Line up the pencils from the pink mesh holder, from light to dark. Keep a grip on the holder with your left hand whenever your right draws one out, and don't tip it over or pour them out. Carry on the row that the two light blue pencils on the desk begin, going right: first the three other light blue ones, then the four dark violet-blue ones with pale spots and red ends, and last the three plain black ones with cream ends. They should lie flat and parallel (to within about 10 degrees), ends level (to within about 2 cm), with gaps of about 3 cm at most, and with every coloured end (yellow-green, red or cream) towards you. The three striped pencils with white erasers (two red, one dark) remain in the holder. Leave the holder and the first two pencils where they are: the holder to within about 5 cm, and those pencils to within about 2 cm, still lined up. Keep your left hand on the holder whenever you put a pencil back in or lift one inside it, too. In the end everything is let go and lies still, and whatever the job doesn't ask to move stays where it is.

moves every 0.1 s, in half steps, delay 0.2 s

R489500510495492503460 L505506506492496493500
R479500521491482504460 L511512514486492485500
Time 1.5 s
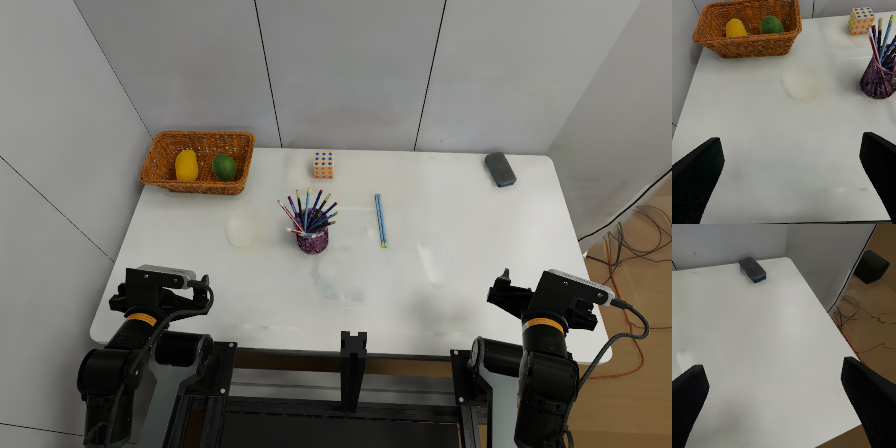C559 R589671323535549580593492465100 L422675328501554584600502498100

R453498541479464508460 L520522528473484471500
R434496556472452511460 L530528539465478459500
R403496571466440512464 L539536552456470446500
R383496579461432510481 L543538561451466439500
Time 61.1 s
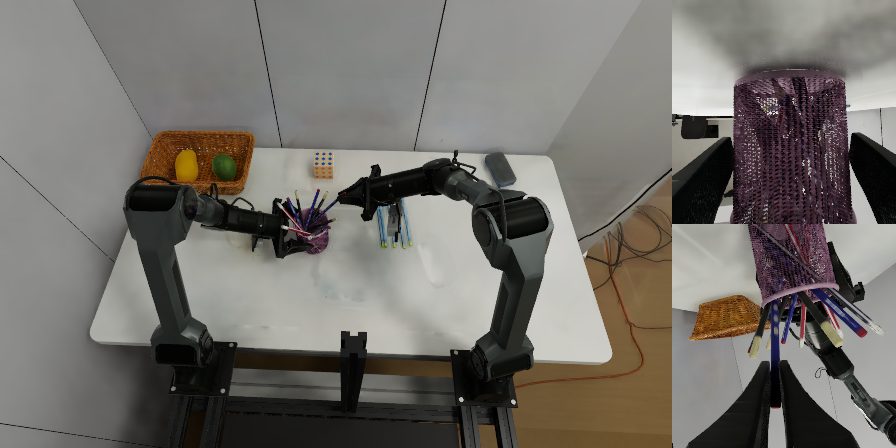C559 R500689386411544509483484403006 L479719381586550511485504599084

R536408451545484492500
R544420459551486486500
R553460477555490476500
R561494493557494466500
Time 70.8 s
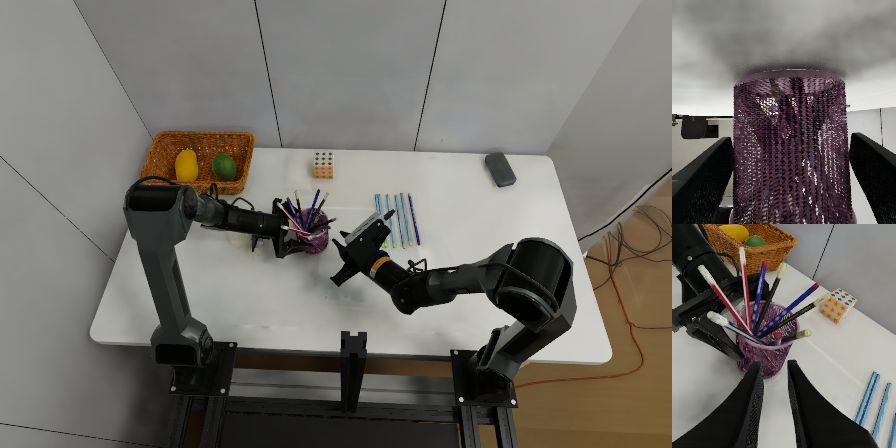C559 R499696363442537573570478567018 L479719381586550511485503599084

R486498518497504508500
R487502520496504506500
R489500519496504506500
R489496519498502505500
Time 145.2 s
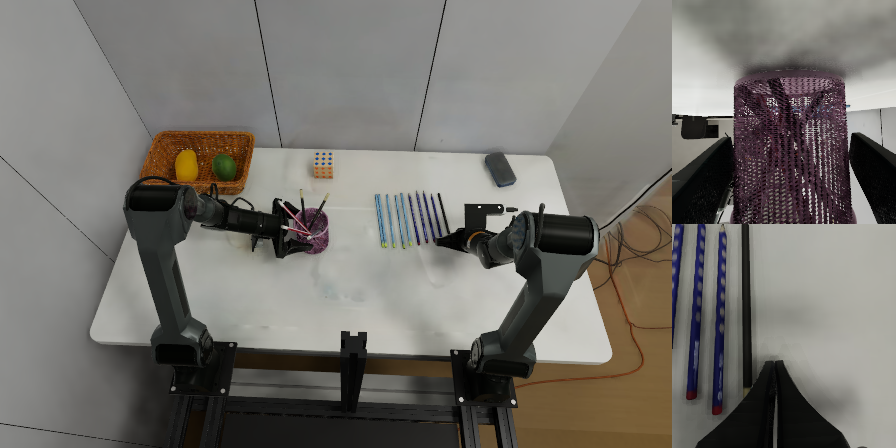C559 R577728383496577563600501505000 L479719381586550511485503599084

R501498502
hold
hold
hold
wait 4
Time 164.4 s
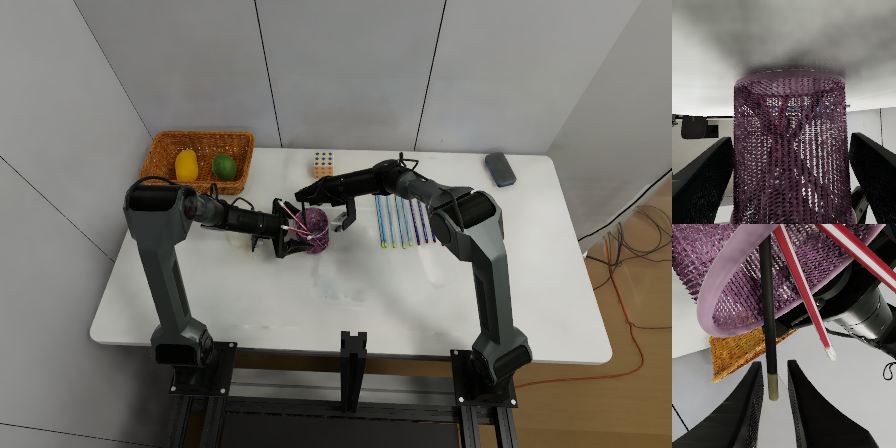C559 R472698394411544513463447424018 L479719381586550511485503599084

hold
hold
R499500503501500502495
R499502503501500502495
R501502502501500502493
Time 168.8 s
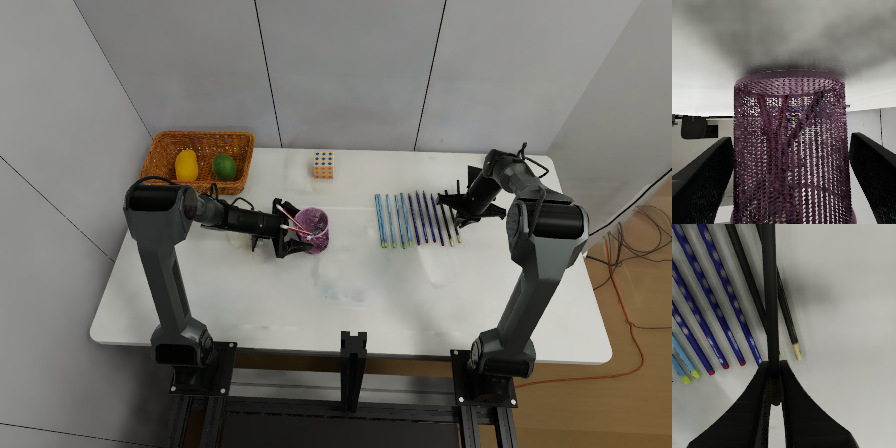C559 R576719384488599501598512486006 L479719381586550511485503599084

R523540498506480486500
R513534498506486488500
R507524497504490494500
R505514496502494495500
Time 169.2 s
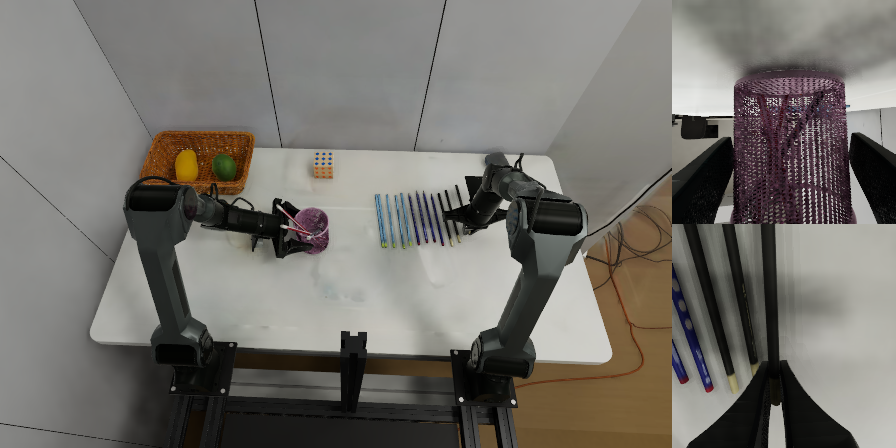C559 R582726384498600505600502502006 L479719381586550511485503599084

R503508496
R503506496
R505506496
R505506496
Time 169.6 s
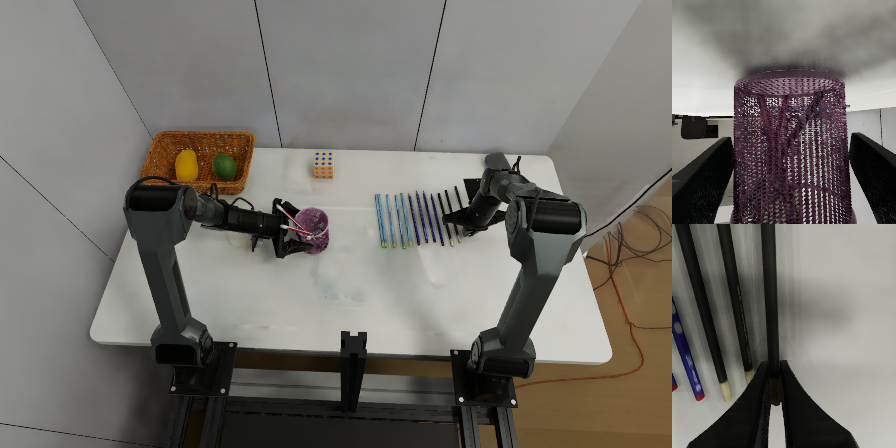C559 R582727384499600506600501504006 L479719381586550511485503599084

R505506496
R503506496
R503506496
R502506495
R502506495
R502506495
R503504496
R503504496
R501504497
R501504497
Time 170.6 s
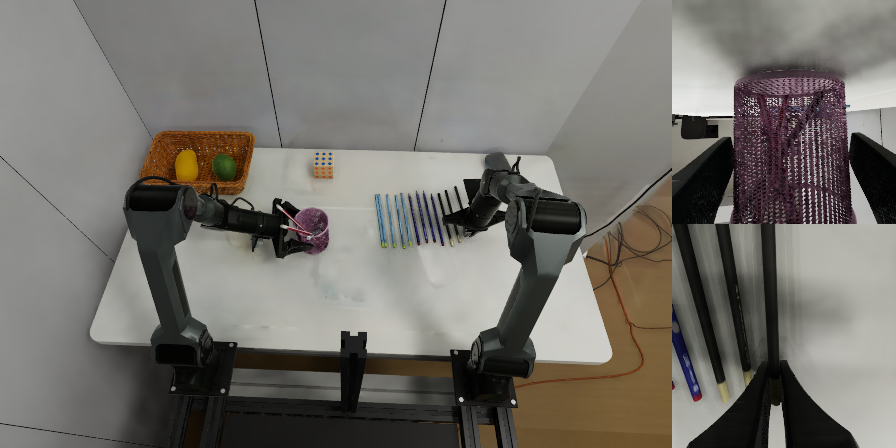C559 R583728384500600506600500505006 L479719381586550511485503599084

R501504497
R501504497
R501504497
R501502497
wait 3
R500500500500500500514 L500500500500500500517
R500500500500500500513 L500500500500500500517
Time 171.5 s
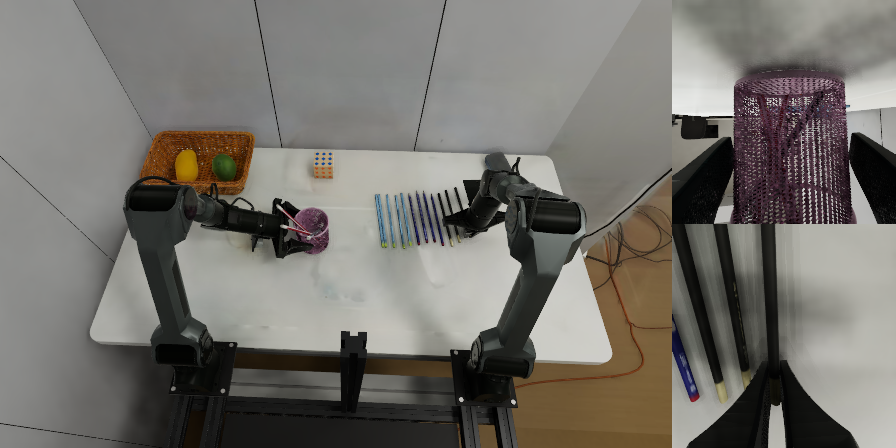C559 R583728383500600506600500505006 L479719381586550511485503599084

R500500500500500500508 L500500500500500500511
hold
hold
hold
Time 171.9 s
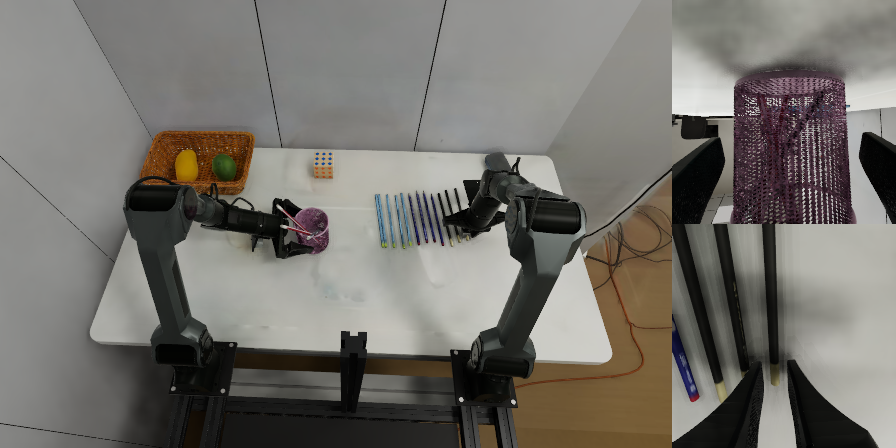C559 R583728383500600506600500505018 L479719381586550511485503599099

R500484496504500500500
R501470493509500500500
R495440485521500501500 L480498496
R489416481532500502500 L462496494499500503500
R475396467548500503500 L430488489499500507500
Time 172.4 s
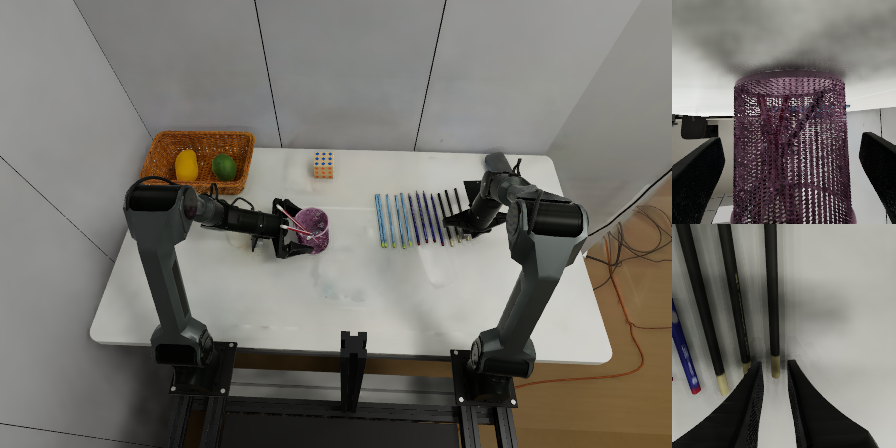C559 R583725381501600509600499506018 L479719380586550511485503599099

R461386457561500506500 L406480485497500512500
R458394454563500505500 L413476485496498515500
R458406458561500506500 L426474485494500516500
R466428470547500506500 L458484487494500512500
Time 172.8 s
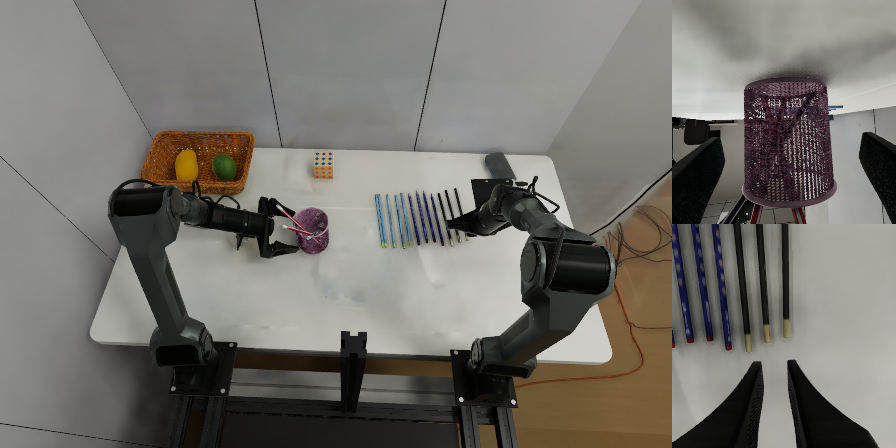C559 R578708374499593537600499505018 L466716380583554512485502599099

R473444477538500506500 L480492492495500504500
R485466492523500502500 L493496499
R493480499514500502500 L497496504
R497488504507500501500 L497496504
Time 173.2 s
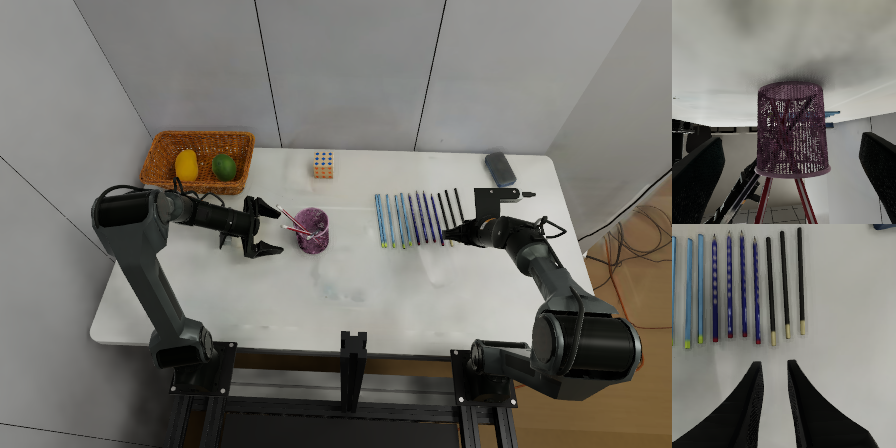C559 R573700369497583555600500506018 L462715377581558509486503599099

R500490504 L497496504
R500490504 L497496504
R500492504 L497496504
R498492505 L497498504
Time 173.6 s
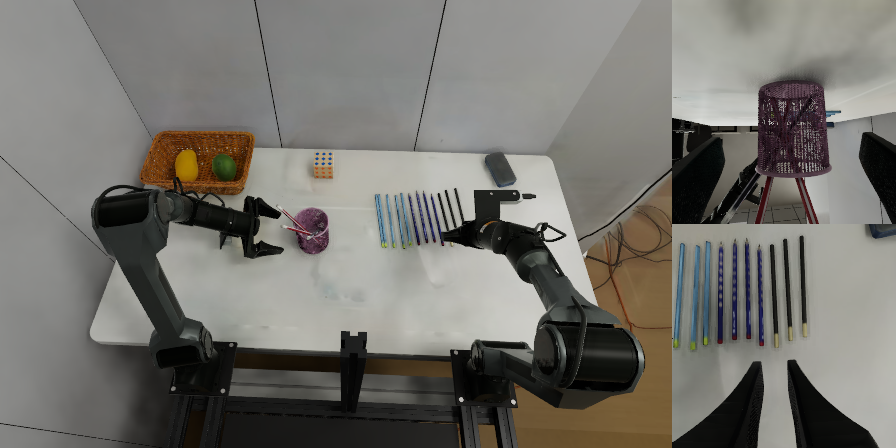C559 R573700368496582557600500507018 L462714377581558509486503599099

R498490505 L497498504
R500490504 L497498504
R500492504 L497498504
R500492504
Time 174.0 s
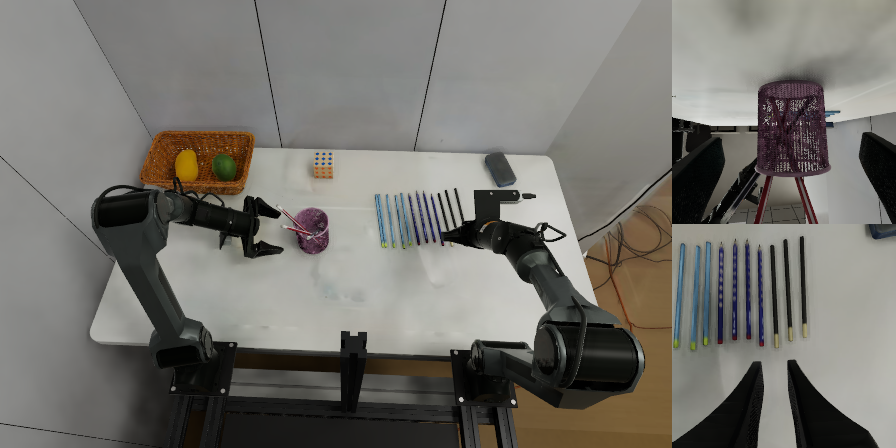C559 R573699368496582557600500507018 L462714377581558509486504599099

R500490504
R500492504
R500492504
R500492504
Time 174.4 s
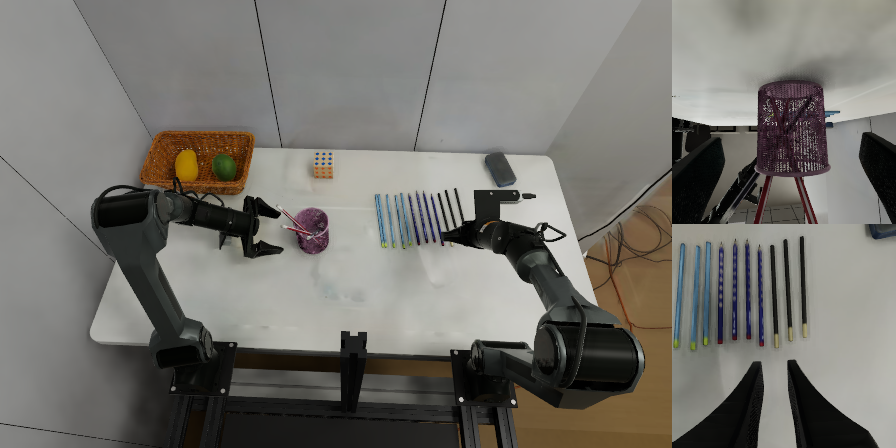C559 R573699368496582557600500507018 L461714377581558510486504599099

R500490504
R500492504
R500492504
R499492503
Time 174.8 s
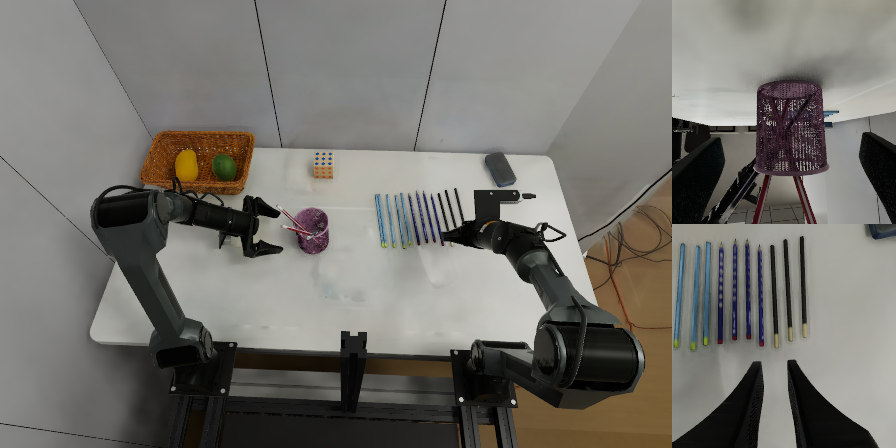C559 R573699368496582557600500507018 L461714378581558510485504599099

R499492503
R500492504
R500490504
R500490504
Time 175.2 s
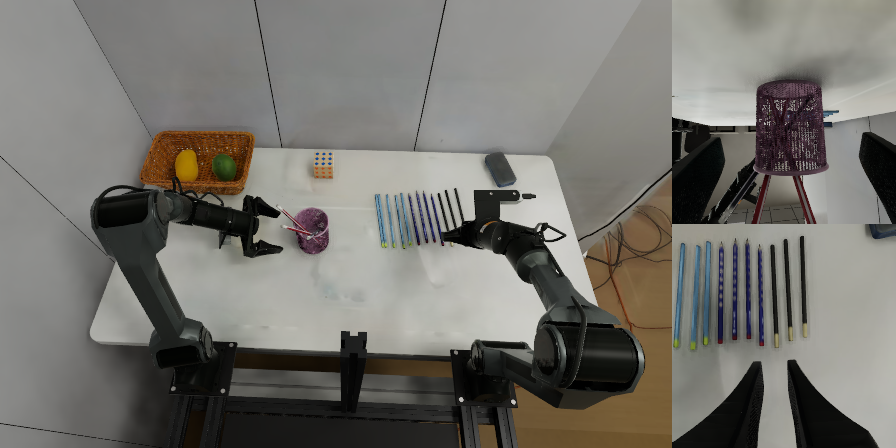C559 R573700368496582557600500507018 L461714378581558510485503599099

R498490505
R498490505
R500490504
R500490504
R500490504
R500490504
R500490504
R500490504
R500492504
R500492504
R500492504
R500492504
done
